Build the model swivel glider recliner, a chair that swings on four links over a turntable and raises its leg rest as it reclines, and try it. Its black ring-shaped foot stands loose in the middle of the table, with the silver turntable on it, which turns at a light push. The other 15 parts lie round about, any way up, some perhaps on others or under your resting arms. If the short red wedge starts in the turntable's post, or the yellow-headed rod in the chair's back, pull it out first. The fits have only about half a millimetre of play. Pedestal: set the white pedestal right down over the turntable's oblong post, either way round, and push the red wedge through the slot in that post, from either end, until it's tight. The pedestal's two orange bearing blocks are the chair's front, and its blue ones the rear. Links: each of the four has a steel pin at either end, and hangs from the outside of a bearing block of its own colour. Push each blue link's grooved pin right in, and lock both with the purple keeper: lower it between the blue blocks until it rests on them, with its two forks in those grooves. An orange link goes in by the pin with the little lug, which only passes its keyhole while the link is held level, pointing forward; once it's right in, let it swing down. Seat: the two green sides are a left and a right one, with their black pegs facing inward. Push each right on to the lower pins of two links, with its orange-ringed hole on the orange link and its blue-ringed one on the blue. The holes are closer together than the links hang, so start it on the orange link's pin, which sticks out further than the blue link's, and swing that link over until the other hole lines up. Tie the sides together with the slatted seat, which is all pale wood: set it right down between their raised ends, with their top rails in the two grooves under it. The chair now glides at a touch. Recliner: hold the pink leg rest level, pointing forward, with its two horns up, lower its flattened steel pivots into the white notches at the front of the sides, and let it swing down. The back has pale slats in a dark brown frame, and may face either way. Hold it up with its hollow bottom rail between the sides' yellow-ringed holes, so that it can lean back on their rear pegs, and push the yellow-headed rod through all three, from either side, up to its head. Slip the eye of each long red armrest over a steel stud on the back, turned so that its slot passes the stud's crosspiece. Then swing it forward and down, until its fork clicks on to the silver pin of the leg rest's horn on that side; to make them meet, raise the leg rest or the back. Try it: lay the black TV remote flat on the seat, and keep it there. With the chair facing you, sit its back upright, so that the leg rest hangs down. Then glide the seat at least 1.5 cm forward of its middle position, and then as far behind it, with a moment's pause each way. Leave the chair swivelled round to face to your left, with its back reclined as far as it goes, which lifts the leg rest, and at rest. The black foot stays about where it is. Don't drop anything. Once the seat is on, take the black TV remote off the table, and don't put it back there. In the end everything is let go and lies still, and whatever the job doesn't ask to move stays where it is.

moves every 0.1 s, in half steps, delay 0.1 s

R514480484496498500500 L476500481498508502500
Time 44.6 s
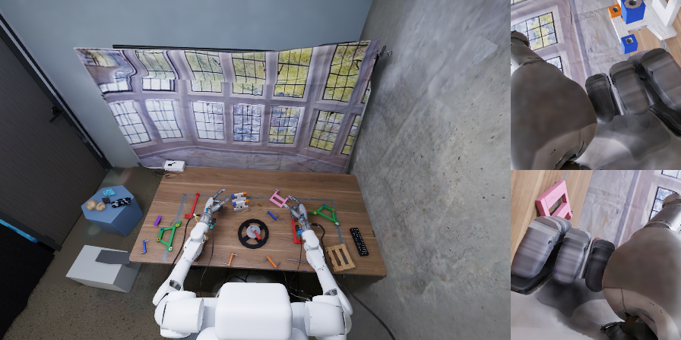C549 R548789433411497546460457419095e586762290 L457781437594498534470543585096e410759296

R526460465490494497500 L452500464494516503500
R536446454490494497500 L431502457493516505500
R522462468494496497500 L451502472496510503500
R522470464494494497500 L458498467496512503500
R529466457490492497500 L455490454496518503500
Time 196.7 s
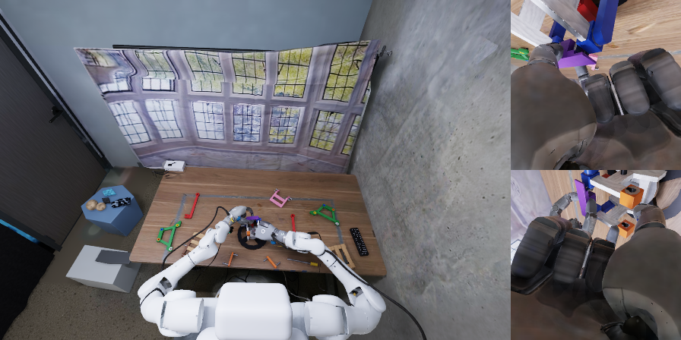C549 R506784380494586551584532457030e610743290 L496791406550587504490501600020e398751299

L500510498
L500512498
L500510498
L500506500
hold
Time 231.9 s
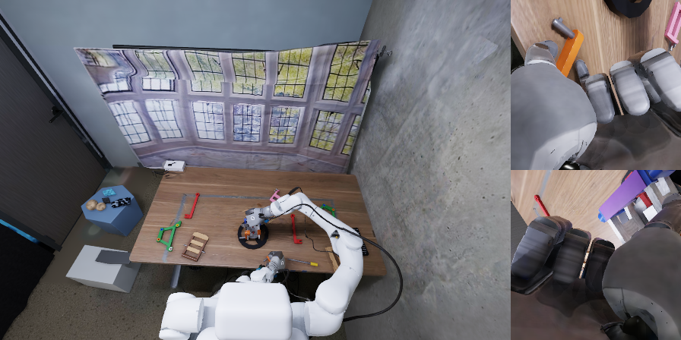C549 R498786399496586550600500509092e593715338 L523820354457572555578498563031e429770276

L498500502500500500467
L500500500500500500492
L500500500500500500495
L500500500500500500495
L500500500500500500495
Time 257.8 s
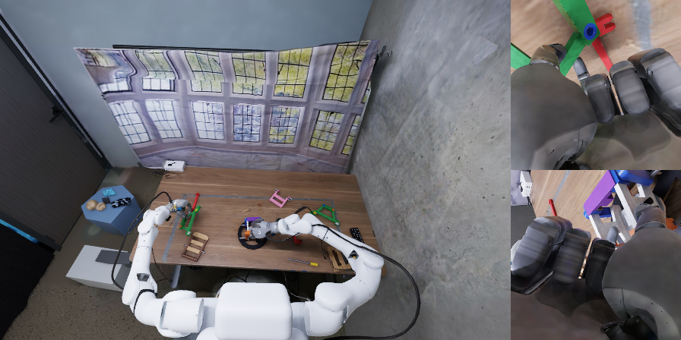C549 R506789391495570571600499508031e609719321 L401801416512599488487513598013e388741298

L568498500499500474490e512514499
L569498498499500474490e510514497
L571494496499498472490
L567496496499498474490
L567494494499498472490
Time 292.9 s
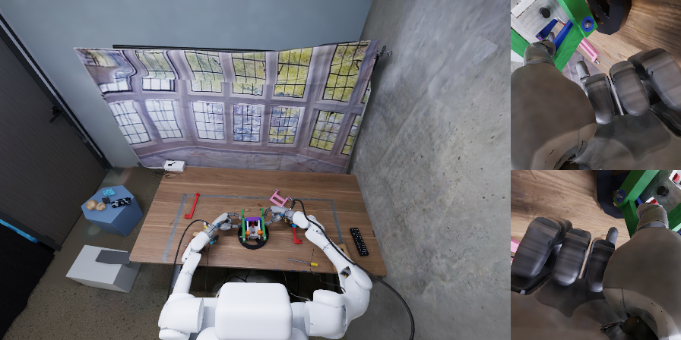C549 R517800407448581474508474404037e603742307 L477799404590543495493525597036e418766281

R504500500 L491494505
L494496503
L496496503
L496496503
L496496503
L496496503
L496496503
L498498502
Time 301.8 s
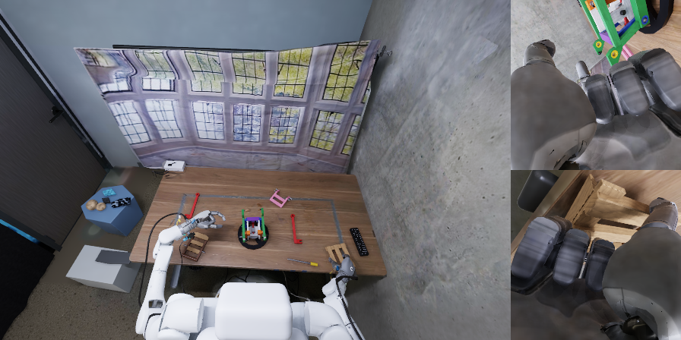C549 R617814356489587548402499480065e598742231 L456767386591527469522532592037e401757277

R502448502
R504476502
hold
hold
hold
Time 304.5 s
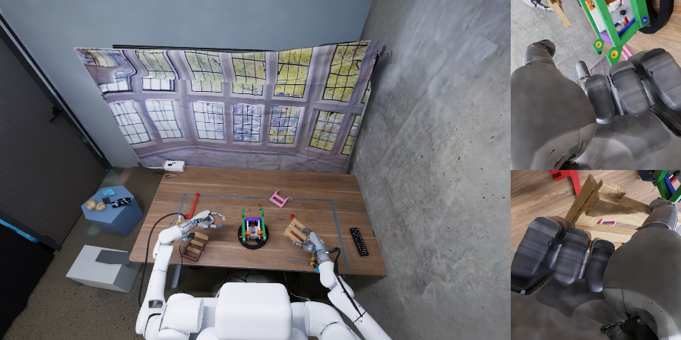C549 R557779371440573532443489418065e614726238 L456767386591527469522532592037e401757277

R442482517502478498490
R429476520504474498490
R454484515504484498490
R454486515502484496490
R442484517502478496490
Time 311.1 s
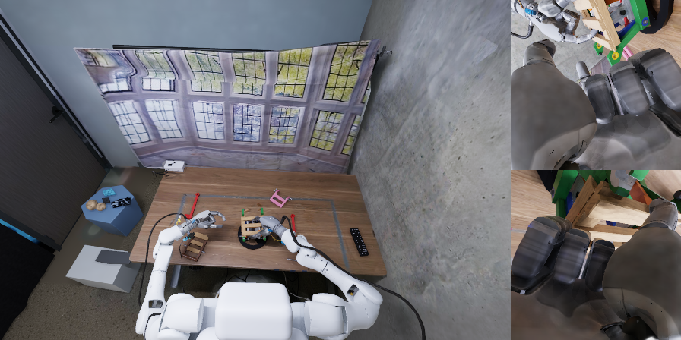C549 R501789387451587495507499400065e609743293 L456767386591527469522532592037e401757277

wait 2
R500502500
R500500500
R500500500500498498514
R500500500500498500511
R500500500500500500511
R498496500
R498494500
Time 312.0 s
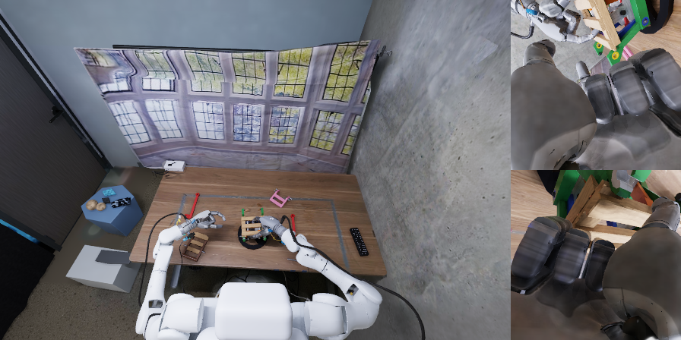C549 R501789387451587495507498400071e609743294 L456767386591527469522532592037e401757277

R498496500
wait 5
R506468497
R511438493
R524422521502506500472
R533424548502512498472
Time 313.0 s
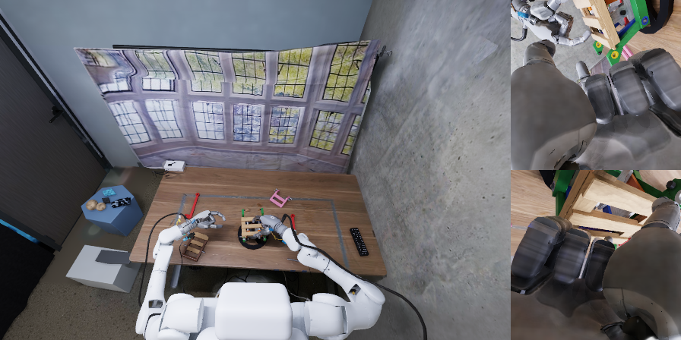C549 R502782386451587494507498400064e610741294 L456767386591527469522532592037e401757277

R538448569502516498488
R534470572502514498500
R532488572500516500500
R521494547500510500500
R519500545498510498500
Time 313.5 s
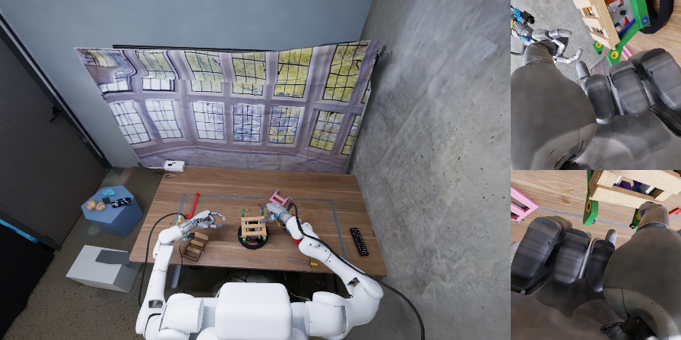C549 R510773401452588501496499400043e609740300 L456767386591527469522532592037e401757277

R525504557498514498500
R532504572500516498500
R519502545500510500500
R521508543498510498500
R526514555498514498500
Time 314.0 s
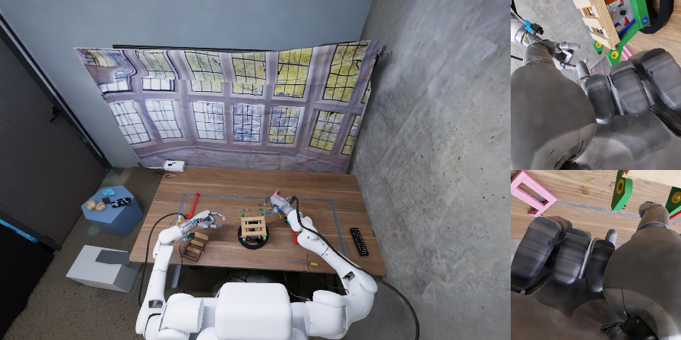C549 R515774413453588505486498401043e606741305 L456767386591527469522532592037e401757277

R534516569498518498500
R519510543498510498500
R519512543498510498500
R526518553498514496500
R534524567497518496500
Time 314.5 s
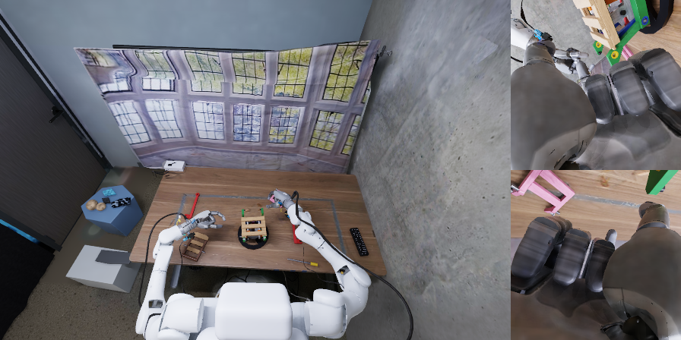C549 R522777427457590510474498404043e601742312 L456767386591527469522532592037e401757277

R519516543498510498500
R519516541498510496500
R526522551497514496500
R531528564497516494500
R521518543498510496500
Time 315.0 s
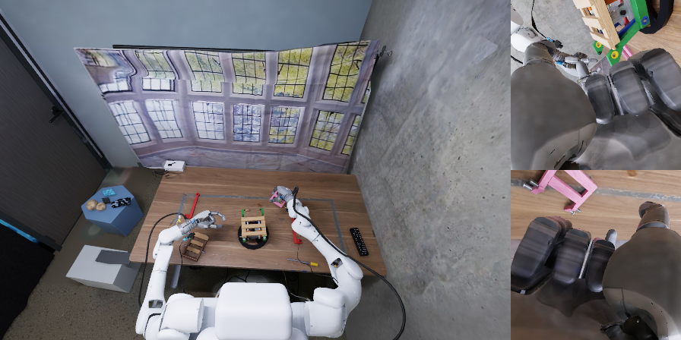C549 R528782438461591512464497407043e595742318 L456767386591527469522532592037e401757277

R520520539497512496500
R526526549497514492500
R531532560497518490500
R522520539497512494500
R518528534497510494500
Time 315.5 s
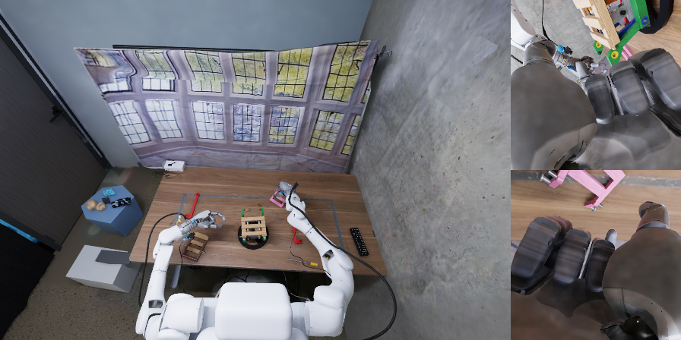C549 R534788450468594514454497411043e587741325 L456767386591527469522532592037e401757277

R525540541497512490500
R529552548495516487500
R519532530497510492500
R512534520498506496500
R510540519500504496500
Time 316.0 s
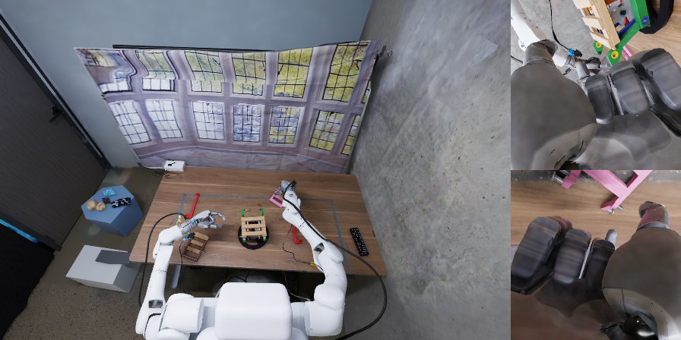C549 R539797459476596515445500416043e577739332 L456767386591527469522532592037e401757277

R506548515498504496500
R507540511498504496500
R507530511498504496500
R503520508
R500516504
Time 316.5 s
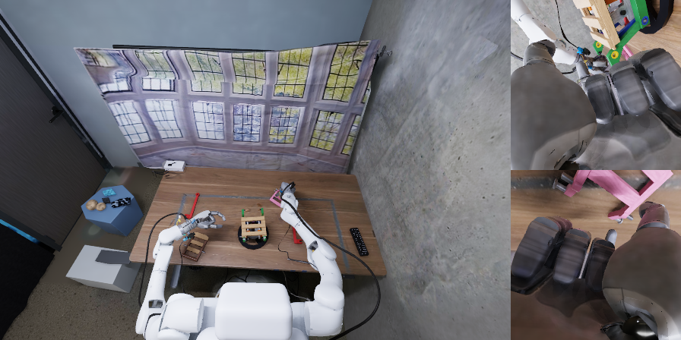C549 R540806462479597515443500418043e572739334 L456767386591527469522532592037e401757277

R500514502
R500518500
R498518500
R496520500
R496520500
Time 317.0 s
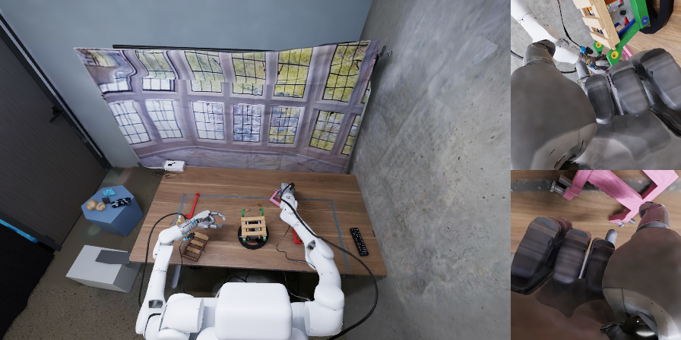C549 R541808462480597516443501418043e570739334 L456767386591527469522532592037e401757277

R498512498
R500506498
hold
hold
R498516500
R496528500
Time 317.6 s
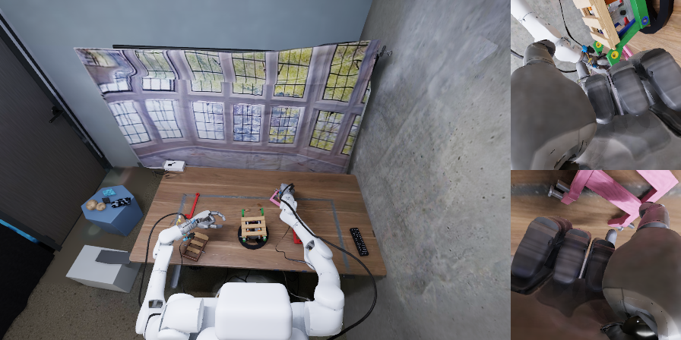C549 R540811463480597516443501418043e568739335 L456767386591527469522532592037e401757277

R496526500
R498520500
R498518502
R496516503
R496516502
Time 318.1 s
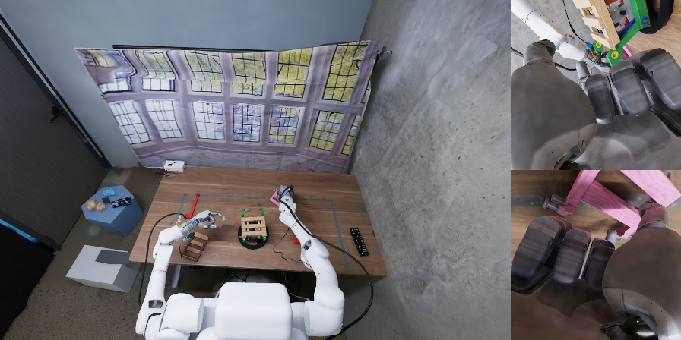C549 R540816463479597515443501418043e565739335 L456767386591527469522532592037e401757277

R498510502
R498510502
R496510503
R496508502
R498506498
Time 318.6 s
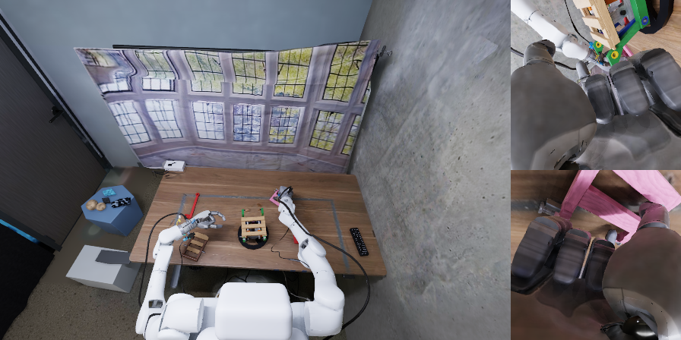C549 R539818463480597516443501418043e562739336 L456767386591527469522532592037e401757277

R498504498498500502460
R498504498498500502460
R500502498498500500485
R498504498498500500485
R498502498500500500485
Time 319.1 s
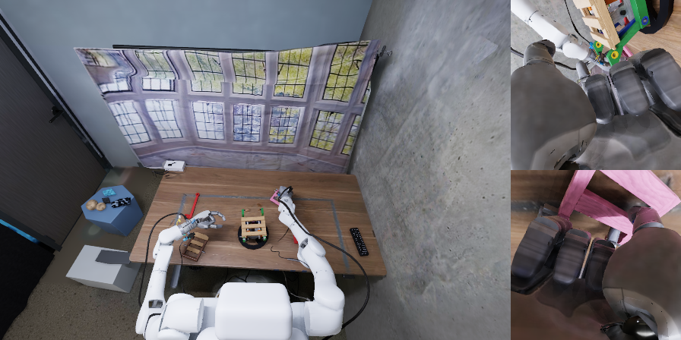C549 R539818464479597515443500418018e561738336 L456767386591527469522532592037e401757277

hold
hold
hold
hold
R502488500
R502472500
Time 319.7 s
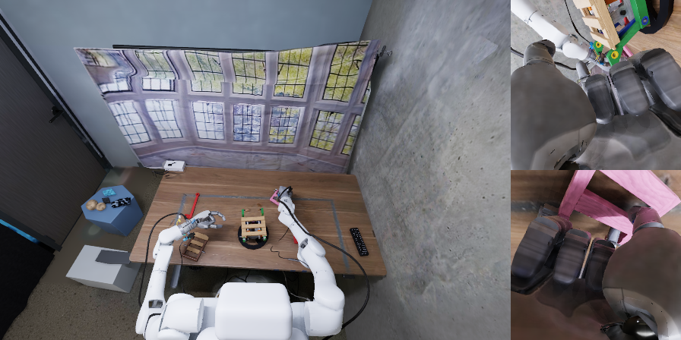C549 R539818463479597514443500418018e562739336 L456767386591527469522532592037e401757277

R502444502
R497422506
R495440507
R495470507
R499490506
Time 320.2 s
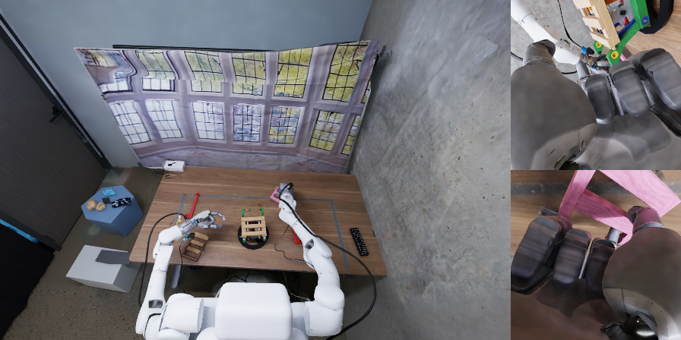C549 R538809462479597514443499418018e568739335 L456767386591527469522532592037e401757277

R503492506
R503492506
R501490506
R501492506
R502494504
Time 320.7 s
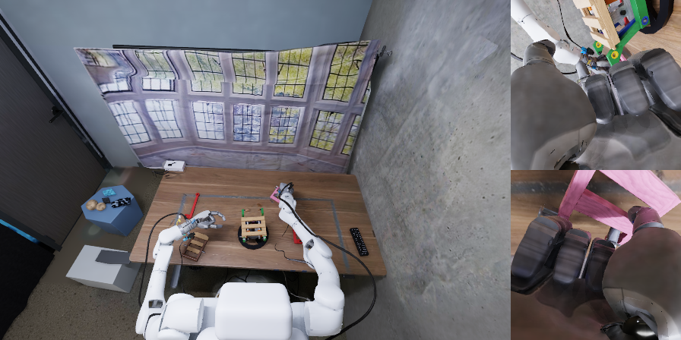C549 R539808463479597514443500418018e568739335 L456767386591527469522532592037e401757277

R500496502
hold
hold
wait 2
R504474484500498514490 L504496500501492488540
R508450469501494526490 L508490503503484478540
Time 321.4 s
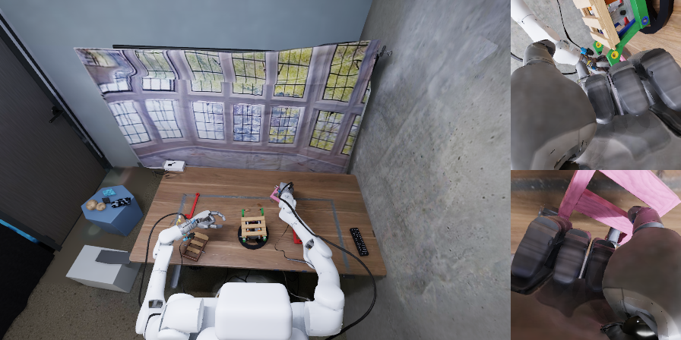C549 R538806462476596514444498417017e571739333 L456767386592526471521531593056e402758276

R516452470501496524490 L510494499503486478522
R508454465501494526490 L510494497501484478505
R501448458500492530490 L510490501499480474500
R510454467501494524490 L510494499499484478500
R512452469501494524490 L510494499497484477500
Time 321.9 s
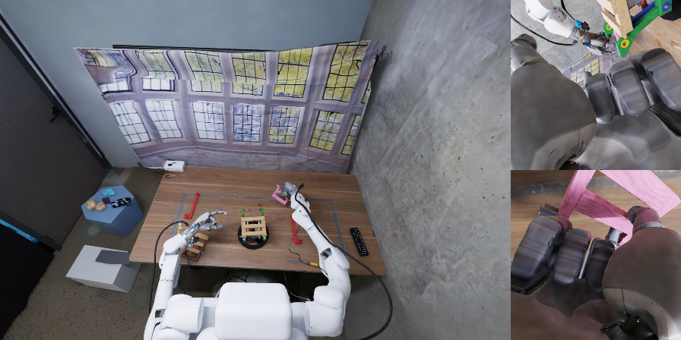C549 R541794455456588514449487415017e586742325 L458765387598509483513528595077e409762269

R504446462500492530490 L510490501495482475500
R510454469501496524490 L508494497494484479500
R512452469503496525490 L508496497492484479500
R502446464502494530490 L510494499491482477500
R510452469503496525490 L512496497490484479500
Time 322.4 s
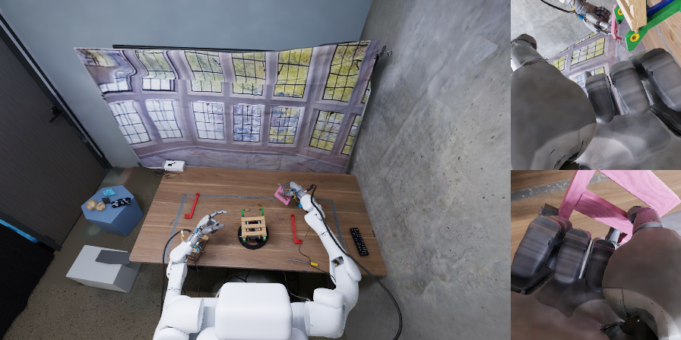C549 R542781447435575512458478412017e595743316 L459763388600490499504530595077e418765261

R509448473503496525490 L513496495488484480500
R502440468505494529490 L510494497486482480500
R505444472505496525490 L510494497488484482500
R503446474505498525490 L522490501490486483500
R495440471505496527490 L534486504490486483500
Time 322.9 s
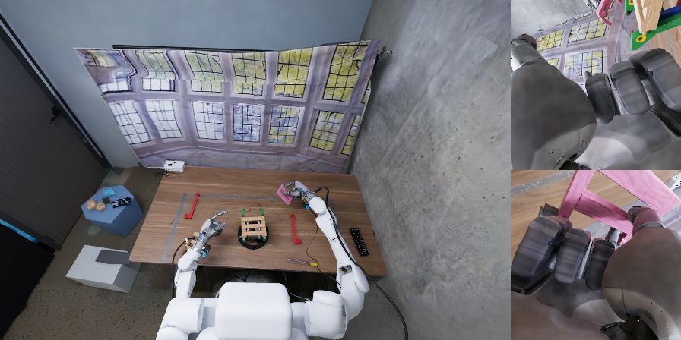C549 R543766440419557512467472410017e600745307 L462762388595475516495540591077e428766252

R495444473505496525490 L538484503490488485500
R489446471505496525490 L538486503495494491500
R482446464505496529490 L536486504
R478452465503494527490 L532488506e502502504
R468464462501494526490 L518490504e496500503
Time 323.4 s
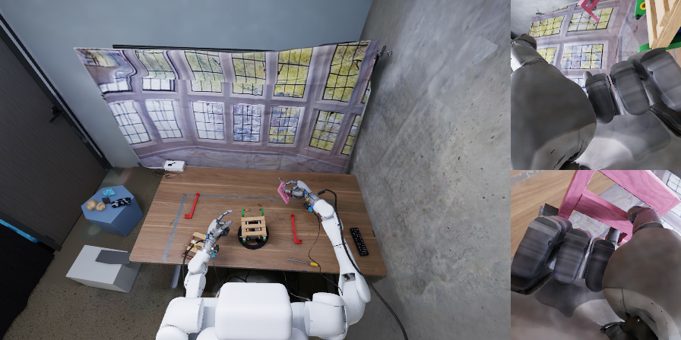C549 R539751433407536510478469407017e600748301 L470759390592469523493545589077e434766249

R457466459501494528490 L508494501
R453472456501494526490 L502496502
R451480458499494524490 L500496502
R445484457499492526490
R437486454499492528490
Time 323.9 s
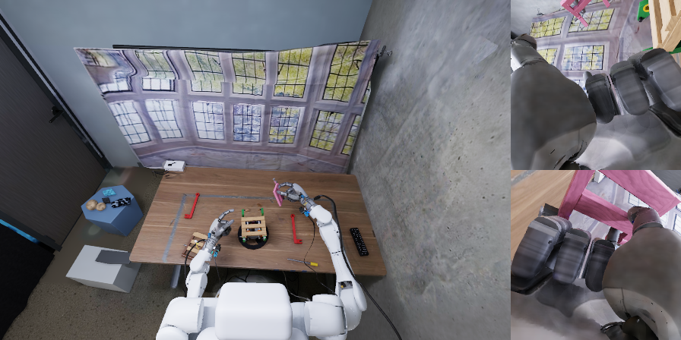C549 R530745424402518506488466407017e597753295 L471759390592469522493545589077e434766249

R459494469498494518490
R455500470496494516490
R443498469497494522490
R426500461497494528490
R449506472496496518490
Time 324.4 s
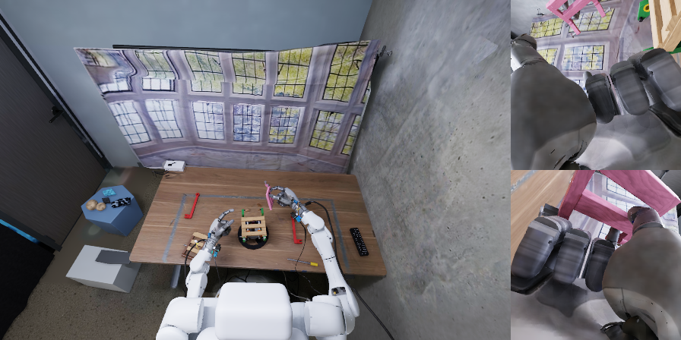C549 R516743416400497502499464407017e590760290 L471758390592469522493544589077e434766249

R447508474494496517490
R439504475495496522490
R421508466495492528490
R447508475496494520490
R448512480494496517490
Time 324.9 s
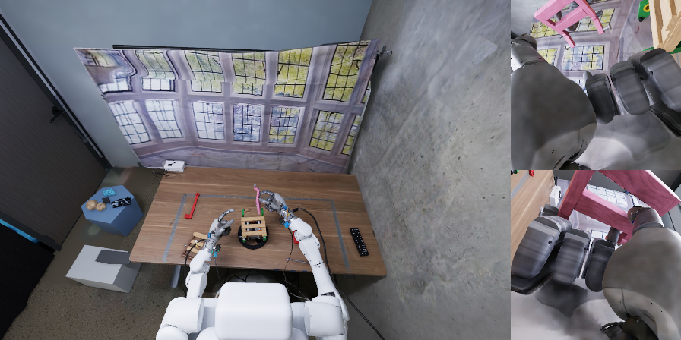C549 R502744410402481498509462408017e580765286 L471758390592469522493544589077e434766249

R438510479493498521490
R425512471493496525490
R446514477494496519490
R458512483496496516490
R461508485496496514490
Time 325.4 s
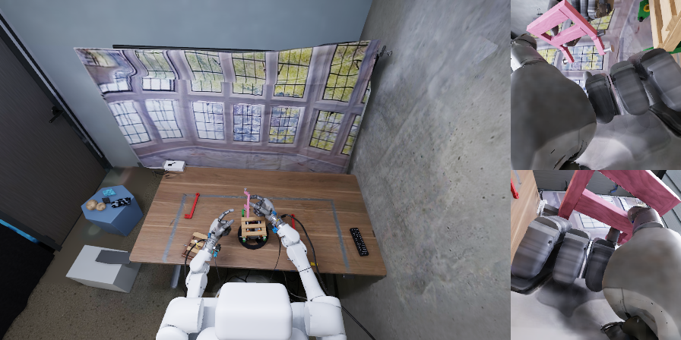C549 R491745407406466498516460410017e570768284 L471758390592469522493544589077e434766249

R458508483496496514490
R466506484497498512490
R473504487497498510490
R477504489497498508490
R481504492499498506490
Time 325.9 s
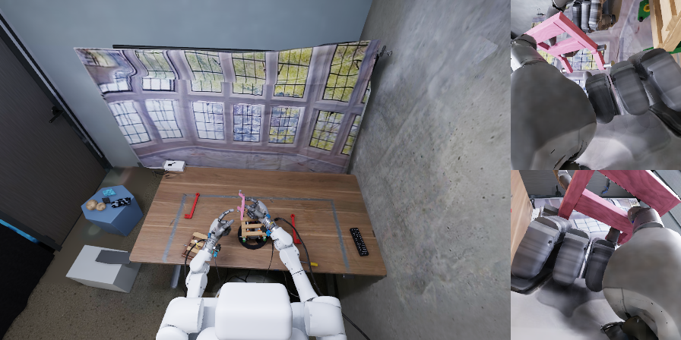C549 R484746404409459497520460411017e565770282 L471758390592469522493544589077e434766249

R481504492499498506490
R481504492497498506490
R481502492497498508490
R487502492
R493502495
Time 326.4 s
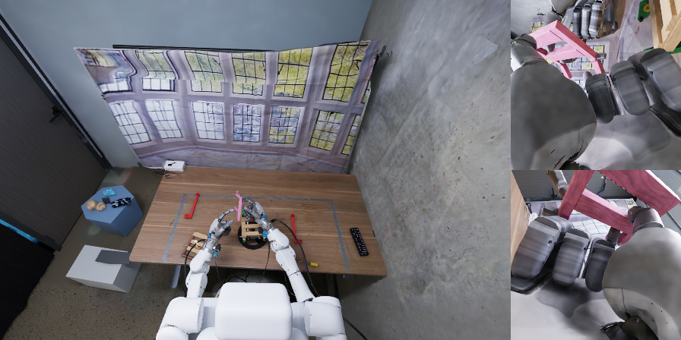C549 R480747403411455497523460411017e562770282 L471758390592469522493544589077e434766249

R497500496
R497498496
R497498496
R497498496
R496498498
hold
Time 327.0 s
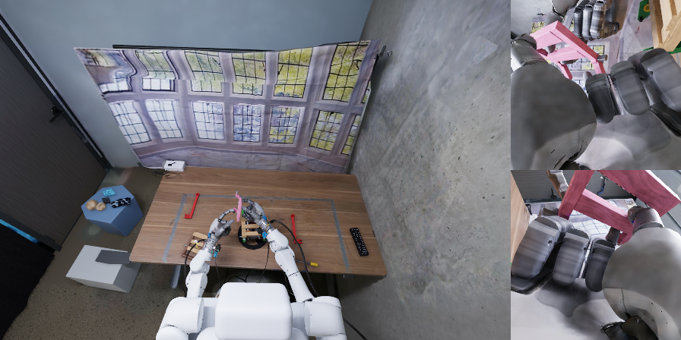C549 R480747402411455497523460411017e562770282 L471758390592469522493544589077e434766249

hold
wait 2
L512496501
L522492505500500502500
L526488503
L522488503502500502500
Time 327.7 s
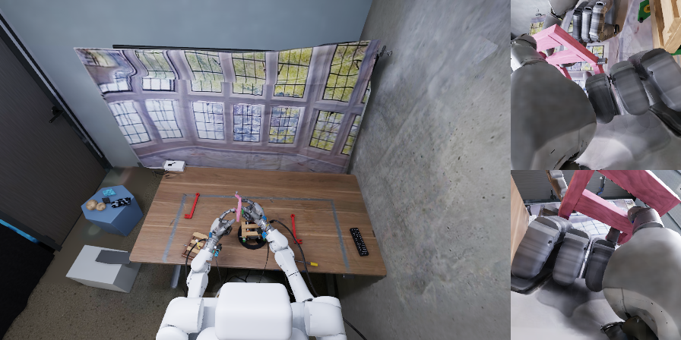C549 R480747402411454497523460411017e561770282 L473757390593470523493544589077e434766250

L516492502
L516494502
L516494504
L518494504
L516494504
